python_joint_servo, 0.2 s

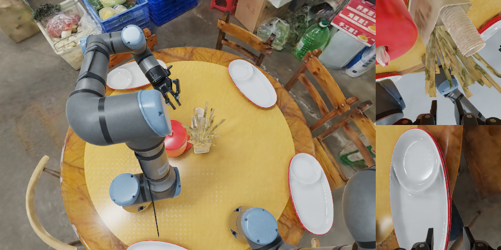R joints -140 -107 -98 -91 103 -67, 235 -642 139, -10 48 -87, 20 -85 -49, 40. L joints -65 -104 -95 -137 66 17, 363 147 273, -59 -72 -37, 59 -69 42, 25. Camera -51 -5 1074, 39 10 -92, 24 -97 0
right.servo_j([-2.442, -1.865, -1.719, -1.590, 1.800, -1.163])
right.gripper.move(0.040)
left.servo_j([-1.143, -1.809, -1.666, -2.395, 1.145, 0.290])
left.gripper.move(0.025)

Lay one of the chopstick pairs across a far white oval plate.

left.servo_j([-1.205, -1.899, -1.706, -2.384, 1.205, 0.375])
left.gripper.move(0.024)
